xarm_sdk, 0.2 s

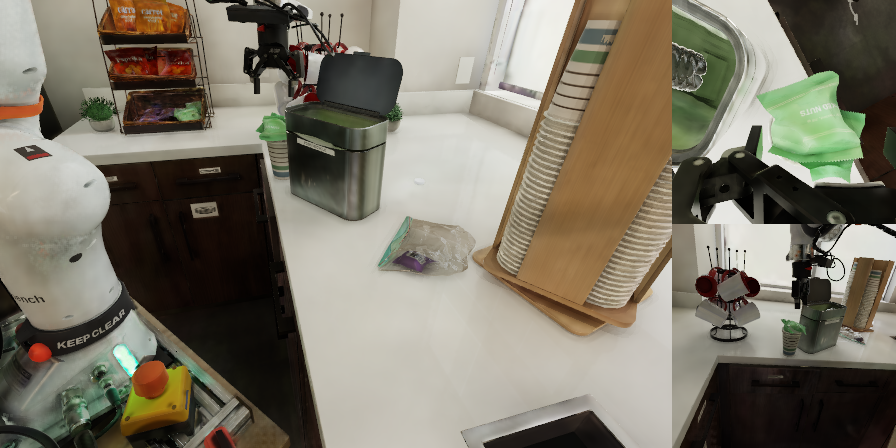R 553 131 229, -15 -5 -99, -35 94 1, 89. Camera -64 -502 406, 69 49 -54, 58 -81 2
arm.set_servo_cartesian([552.9, 131.3, 228.7, 179.5, -9.3, -159.4])
arm.set_gripper_position(850)

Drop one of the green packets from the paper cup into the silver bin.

arm.set_servo_cartesian([564.4, 134.7, 231.6, 180.1, -10.2, -157.6])
